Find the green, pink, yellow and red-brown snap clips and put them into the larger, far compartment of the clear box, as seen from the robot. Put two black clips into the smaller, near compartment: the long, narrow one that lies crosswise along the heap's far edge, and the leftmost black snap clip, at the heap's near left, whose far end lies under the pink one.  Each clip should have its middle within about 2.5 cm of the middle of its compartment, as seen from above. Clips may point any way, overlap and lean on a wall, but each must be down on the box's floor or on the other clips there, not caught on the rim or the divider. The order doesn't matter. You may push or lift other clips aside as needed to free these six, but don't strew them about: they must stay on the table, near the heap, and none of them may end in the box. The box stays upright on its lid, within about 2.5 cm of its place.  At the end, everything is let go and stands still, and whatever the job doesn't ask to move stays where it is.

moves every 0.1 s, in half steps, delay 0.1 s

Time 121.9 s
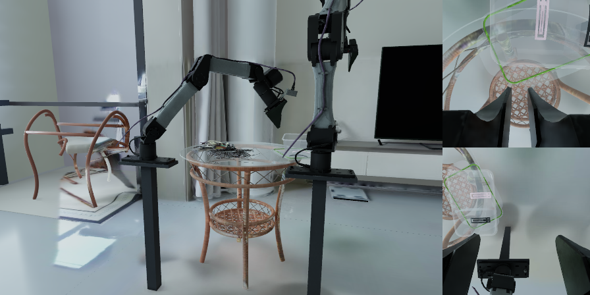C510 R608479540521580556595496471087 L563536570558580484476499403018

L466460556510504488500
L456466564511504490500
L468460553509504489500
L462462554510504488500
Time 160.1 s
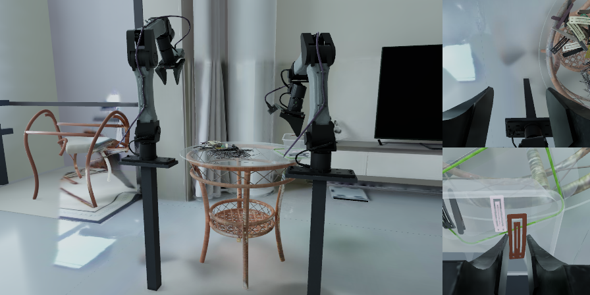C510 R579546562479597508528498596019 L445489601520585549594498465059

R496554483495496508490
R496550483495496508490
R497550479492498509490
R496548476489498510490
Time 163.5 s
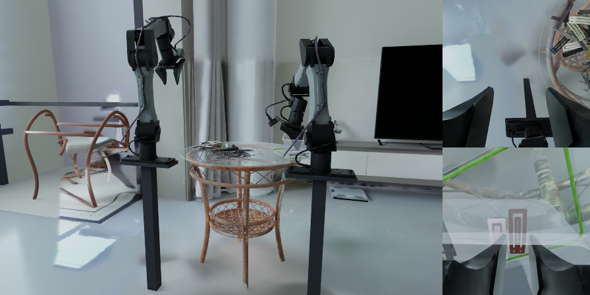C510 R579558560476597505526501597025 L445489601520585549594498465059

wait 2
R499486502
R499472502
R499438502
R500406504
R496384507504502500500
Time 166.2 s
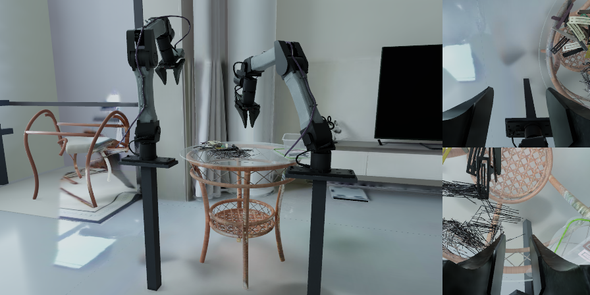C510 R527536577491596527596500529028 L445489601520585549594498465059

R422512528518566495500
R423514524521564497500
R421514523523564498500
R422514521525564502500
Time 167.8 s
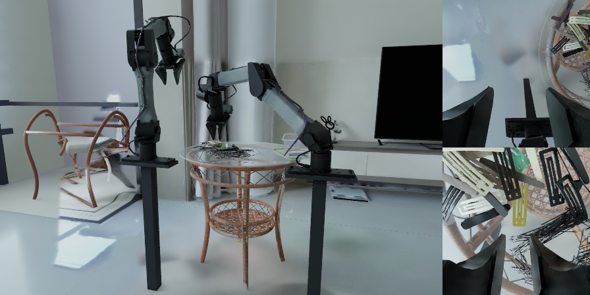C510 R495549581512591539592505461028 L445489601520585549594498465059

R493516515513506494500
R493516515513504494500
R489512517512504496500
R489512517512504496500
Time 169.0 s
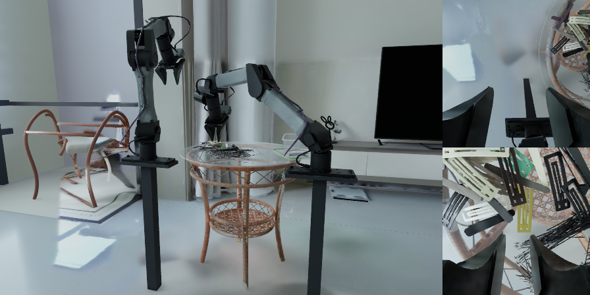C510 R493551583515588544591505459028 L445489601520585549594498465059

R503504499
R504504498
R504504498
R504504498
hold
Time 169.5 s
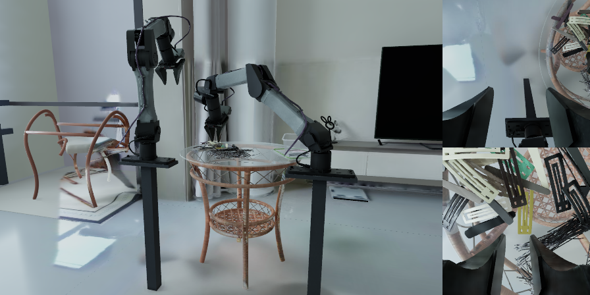C510 R493552583515588544591505459028 L445489601520585549594498465059

hold
R502510497497500498500
R503522495495500497500
R504532493493500496500
R507534493493500493500
R504528493493500496500
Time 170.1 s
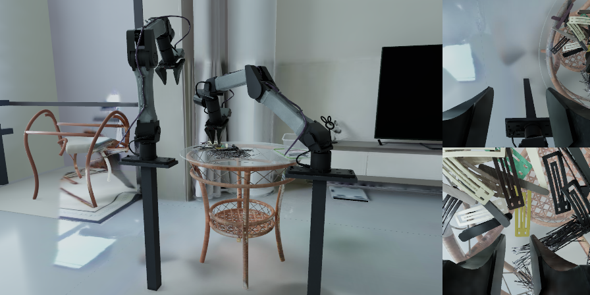C510 R494556582517589542591502459028 L445489601520585549594498465059

R503522495495500497500
R503516495
R502512497497500498500
R502514497
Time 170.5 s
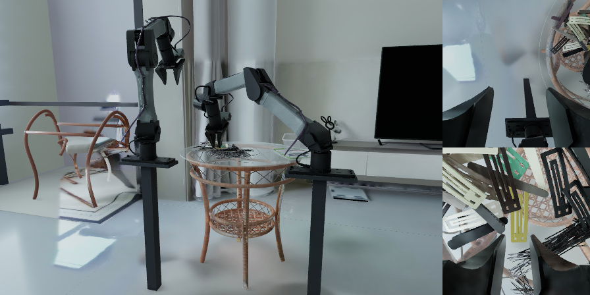C510 R495559581519590540591499459028 L445489601520585549594498465059

R501512498497500498500
R499510497
R499512497
R501510498
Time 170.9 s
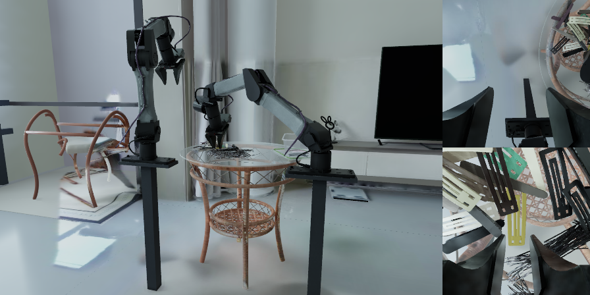C510 R495561581520590540591498459028 L445489601520585549594498465059

R501510498
R501510498
R499510497
R501510498
R501510498
R501510498
R499510497
R499508497
R501508498
R501508498
R501508498
R499508497
R501508498497500498481
R501508498497500498481
R502508497497500498487
R502508497497500498491
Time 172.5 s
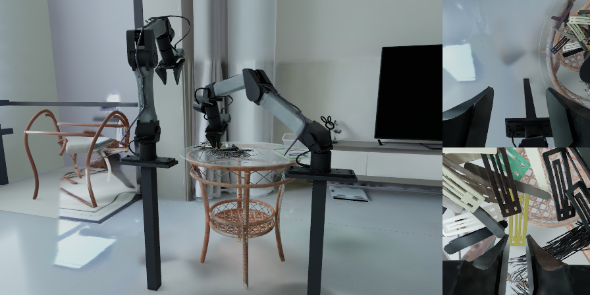C510 R494561582519590540591499459019 L445489601520585549594498465059

R502508497497500498491
R502506497497500498491
R502502494
R500498493
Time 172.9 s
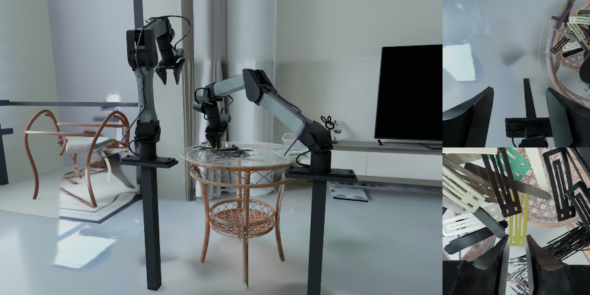C510 R494561582519590540591499459019 L445489601520585549594498465059

R499488490500500500490
R498478489
R496472481501500503490
R492466471
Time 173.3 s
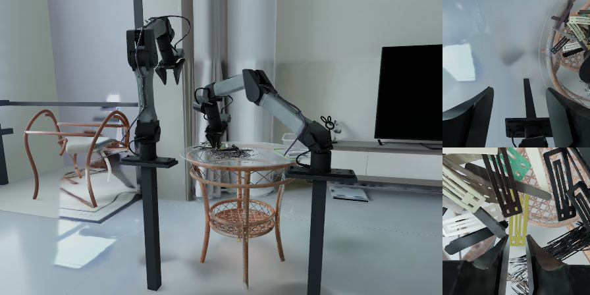C510 R494561582519590540591499459019 L445489601520585549594498465059

R489458462504500505490
R487448451503498507490
R485426450505498510490
R482404458509498515490
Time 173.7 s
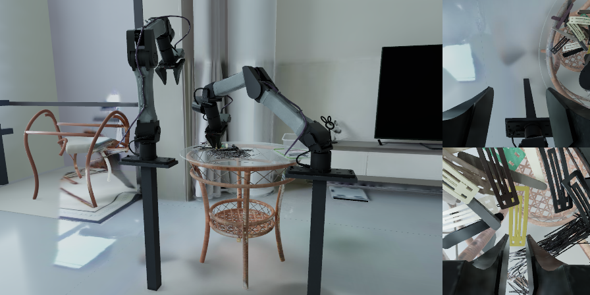C510 R494561577521589541591498458019 L445489601520585549594498465059

R483394475511498519490
R483384489515498521490
R481388500516500523490
R483398501515500521490
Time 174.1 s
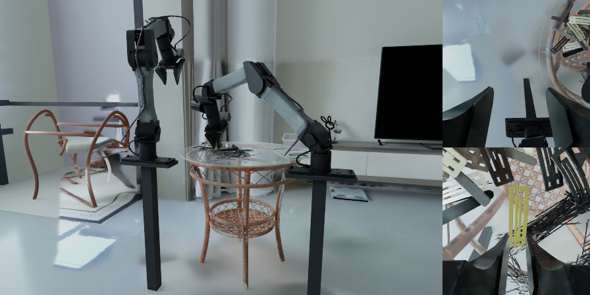C510 R494557573520589541591499459019 L445489601520585549594498465059

R484412502511500519490
R484418499511498516490
R483418501511498516490
R483418501511498516490
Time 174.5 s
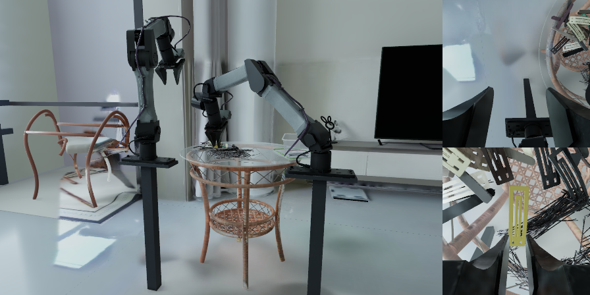C510 R494556573519589542591500458019 L445489601520585549594498465059

R484420502511498516490
R486430503510498514490
R490450501508498510490
R494476501504500505490
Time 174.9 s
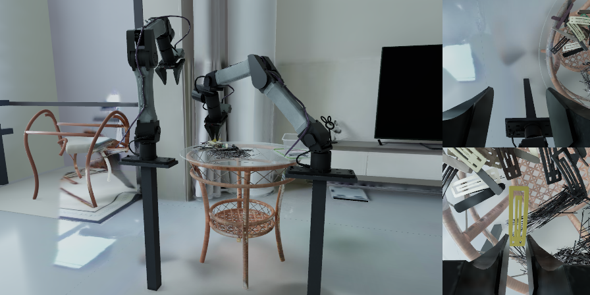C510 R493546573513588546591507459019 L445489601520585549594498465059

R497496501
R499504502
R501504503
R501504503
R499504502
R499504502
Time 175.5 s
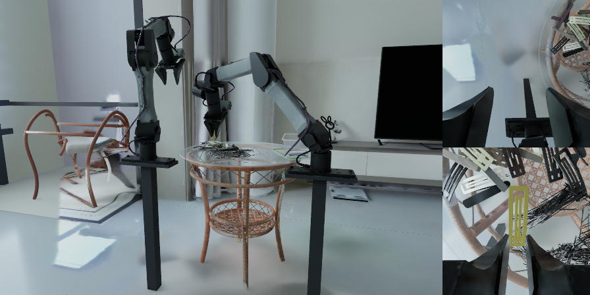C510 R492545573512588546591509459019 L445489601520585549594498465059

R502506501
R502508501
R503508499
R503508499
R513502501497494498490
R524494504497490498490
R548480503492478497490
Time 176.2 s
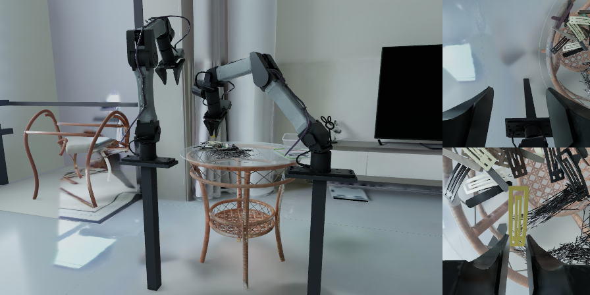C510 R492545573512588546591509460018 L445489601520585549594498465059

R571466501491466496490
R567454507496470500490
R568442508501462503490
R567448503502452504490
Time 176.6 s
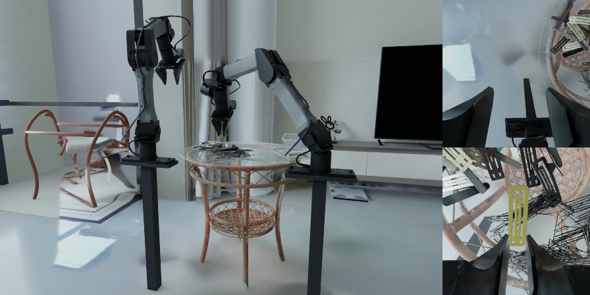C510 R502542573509590542595505470018 L445489601520585549594498465059

R553468496502458501490
R558474499503454502490
R560478499508450503490
R575480491506442502490
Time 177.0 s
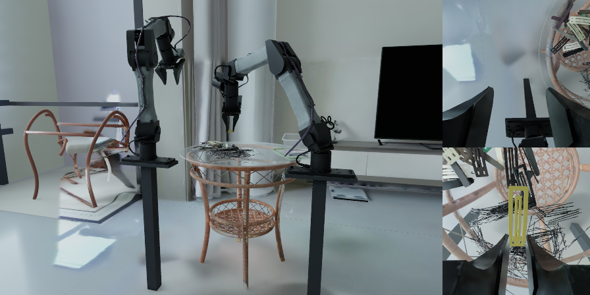C510 R512540570501592540599503489018 L445489601520585549594498465059

R580472494511440502490
R577466500512438503490
R576472497512434503490
R574476496511434502490
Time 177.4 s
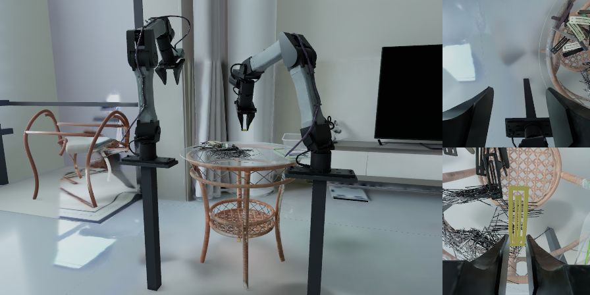C510 R527537568492591540599503514018 L445489601520585549594498465059

R575480491511432502490
R573480490511432502490
R574480488511430502490
R575482487511430502490
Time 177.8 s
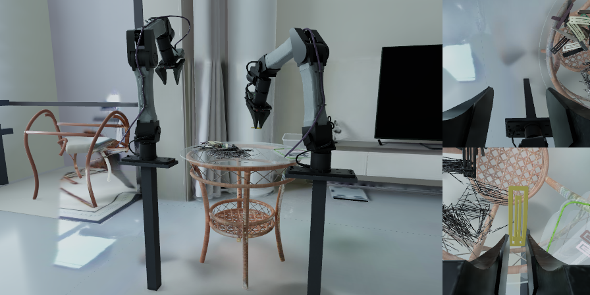C510 R541535566482591537592503539018 L445489601520585549594498465059

R577488483509430501490
R580494476506430499490
R582498469501430498490
R554502468500446500490
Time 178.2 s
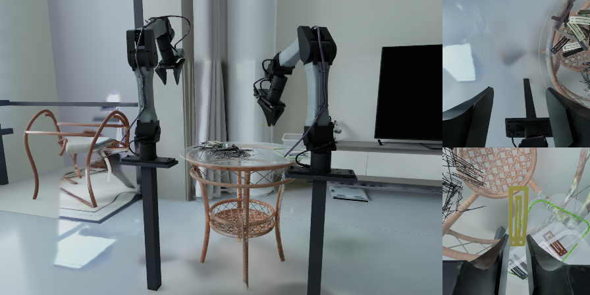C510 R555533567473590534578500562018 L445489601520585549594498465059

R552502464500444500490
R557500463500442500490
R543500466499452502490
R558498466497452501490
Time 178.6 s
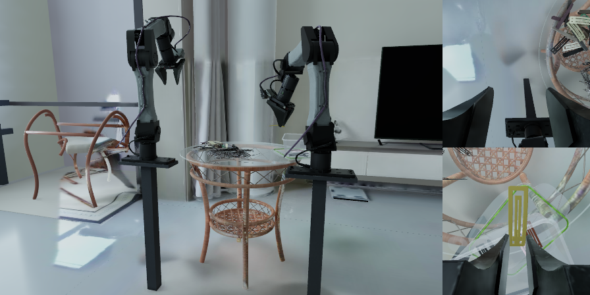C510 R566534565468591528564499577018 L445489601520585549594498465059

R559498467499446502490
R541496474498454503490
R551500476498452503490
R555508474496446502490
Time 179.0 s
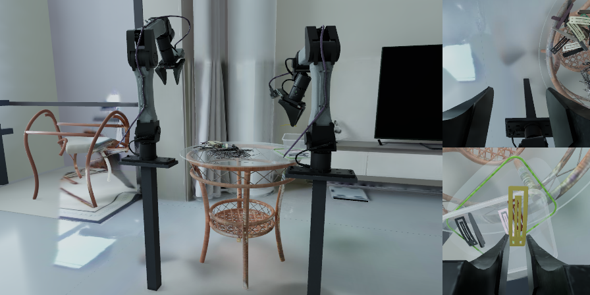C510 R576532563466591524549496587018 L445489601520585549594498465059

R553530473493448503490
R552546472492454505490
R524570475492464505490
R502580478493474507490
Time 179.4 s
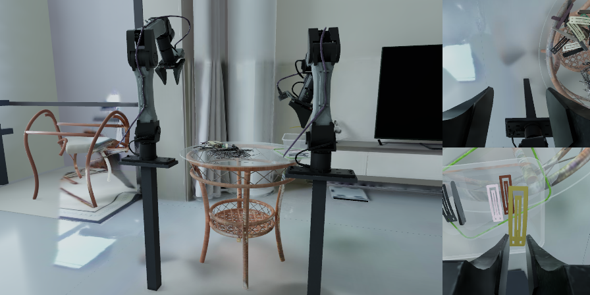C510 R586536561464592516531495595018 L445489601520585549594498465059

R491582480493482510490
R493574493499488509490
R494564501502492508490
R494556501502496508490
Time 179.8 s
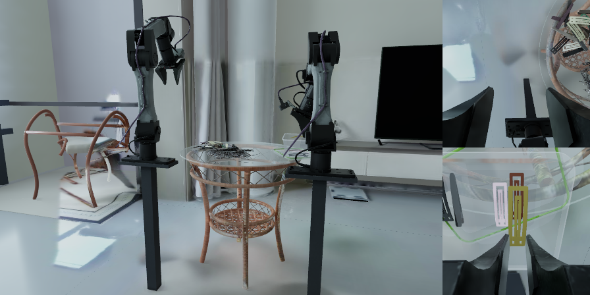C510 R585546558463592511525499597018 L445489601520585549594498465059

R494550501500496507490
R494542498500498507490
R493538496500498507490
R493538493499498509490
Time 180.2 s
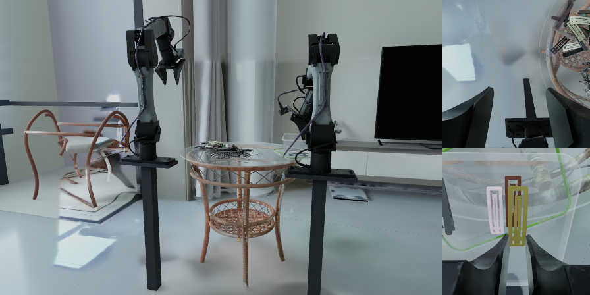C510 R586550560463592512525497597018 L445489601520585549594498465059

R494538491497498508490
R494536491497498508490
R492534490497498508490
R493532488497498508490
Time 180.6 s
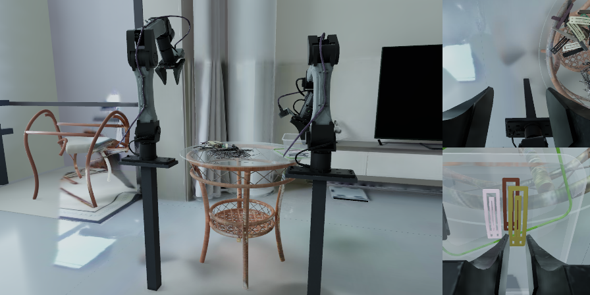C510 R586553560463592513525497597018 L445489601520585549594498465059

R493530488496498509490
R492526487495498508490
R492524487495498508490
R493522486495498508490
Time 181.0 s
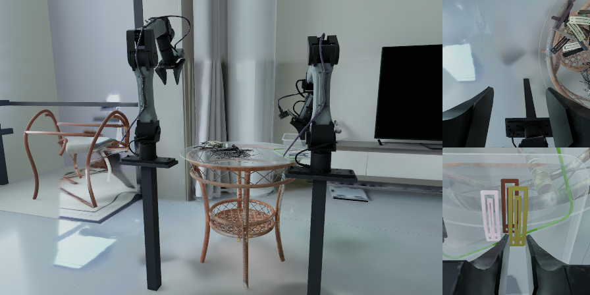C510 R586554560463592513525497597018 L445489601520585549594498465059

R492520487496498509490
R492520487496498509490
R493518488496498507490
R495512492
